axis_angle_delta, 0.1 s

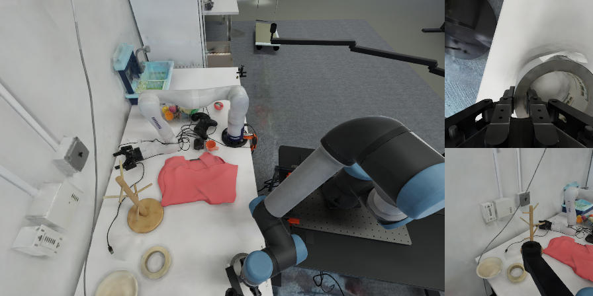R 436 313 51, 0 0 -100, 34 -94 0, 14. Camera 538 414 1010, -2 -61 -80, -100 3 0

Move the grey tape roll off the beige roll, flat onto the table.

position: -0.1 -0.1 -1.1; rotation: -0.44 0.90 -0.04 0.3; gripper: 0.0
